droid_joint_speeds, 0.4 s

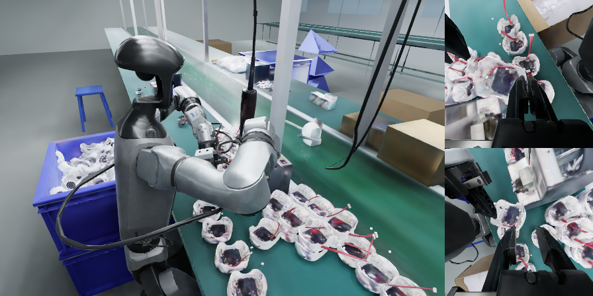R joints -87 -82 54 -27 90 70 29, 217 -93 168, 3 49 -87, 92 -36 -17, 31. L joints -94 63 -86 -47 -61 32 -16, 148 -34 122, -11 -69 -71, -91 35 -20, 4. Camera -50 -572 583, 34 80 -50, 92 -39 0

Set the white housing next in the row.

[0.00, 0.00, 0.00, 0.00, 0.00, 0.00, 0.00, 0.59, 0.00, 0.00, -0.01, 0.01, 0.01, -0.01, 0.00, 1.00]
